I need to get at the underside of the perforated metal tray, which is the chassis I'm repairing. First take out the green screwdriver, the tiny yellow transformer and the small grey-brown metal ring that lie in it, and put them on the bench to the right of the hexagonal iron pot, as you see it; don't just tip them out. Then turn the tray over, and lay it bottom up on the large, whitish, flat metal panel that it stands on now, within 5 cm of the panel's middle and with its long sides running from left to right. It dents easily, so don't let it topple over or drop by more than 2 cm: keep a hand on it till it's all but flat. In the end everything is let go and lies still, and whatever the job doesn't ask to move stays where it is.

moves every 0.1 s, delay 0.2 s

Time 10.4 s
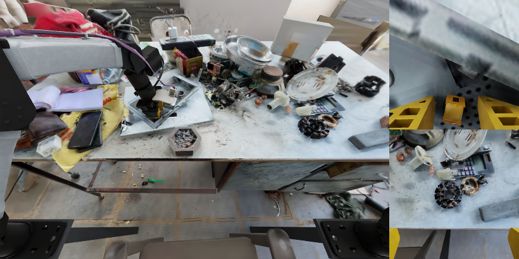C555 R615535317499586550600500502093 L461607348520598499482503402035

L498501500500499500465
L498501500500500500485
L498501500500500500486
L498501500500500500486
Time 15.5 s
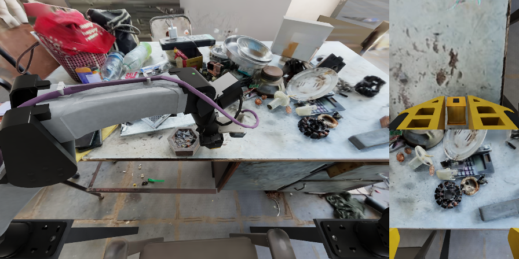C555 R615535317499586550600500502093 L515604312531595503503502400016

L511506503502499497490
L511505503502499497490
L511505503502499497490
L511506502502499497490
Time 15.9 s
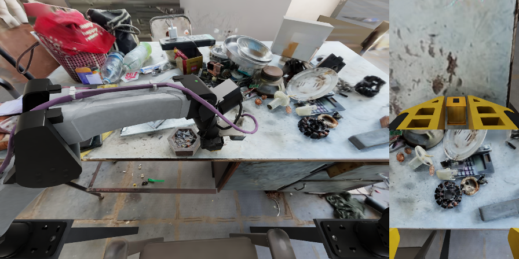C555 R615535317499586550600500502093 L516608312531595503503502400016

L510504502502499497490
L509502502502500497490
L508502501502500497517
L508502500502500498517
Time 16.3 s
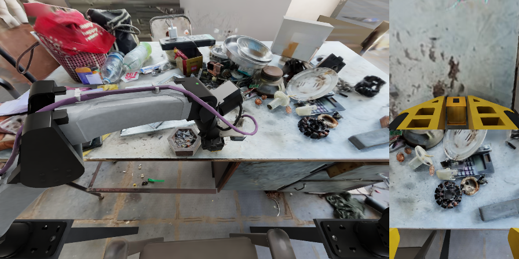C555 R615535317499586550600500502093 L517609313532595503503502400016

L507501500502500498513
L505501498
L505501498
L505501498
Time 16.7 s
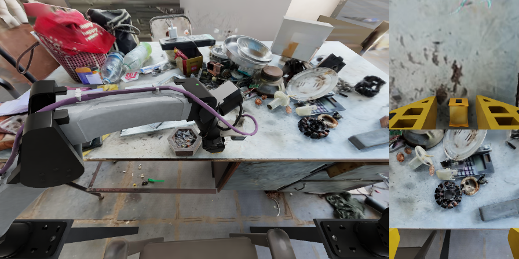C555 R615535317499586550600500502093 L518609313533594504503503400031

L505501498
L504501498
L503501499
L502501499
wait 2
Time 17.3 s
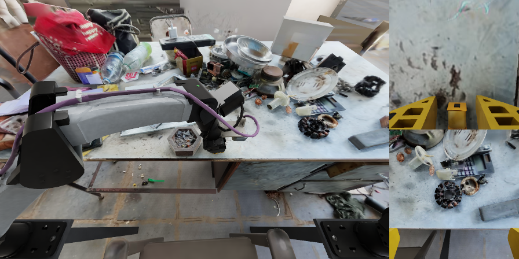C555 R615535317499586550600500502093 L519609313534594505503504400031

L496478499
L491454498
L482434500
L477414504
L481423506502499497500
L477428515502494494500
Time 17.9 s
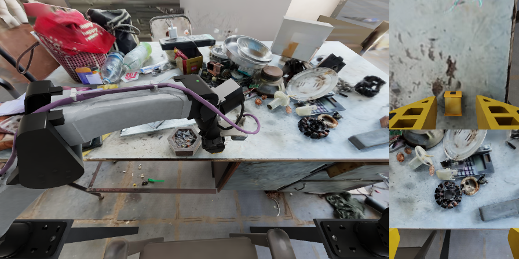C555 R615535317499586550600500502093 L516605312531595503503502400031

L470438526501489493500
L468449530501487494500
L466459535500484493500
L466467535500483493500
